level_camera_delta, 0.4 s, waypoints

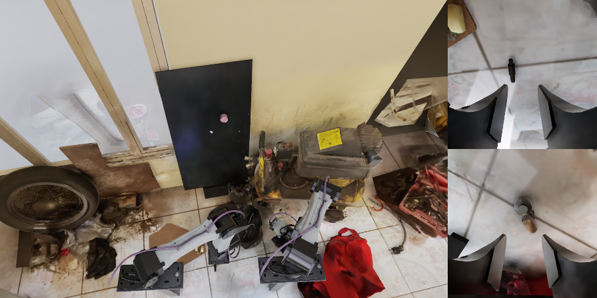R 264 1361 316, -21 95 23, 75 1 67, 51. L -59 1382 259, -4 99 15, 100 3 4, 42. Camera 1443, -2 84 54, 100 2 0

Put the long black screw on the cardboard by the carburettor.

R500500500500500500500 L483516483501499498499
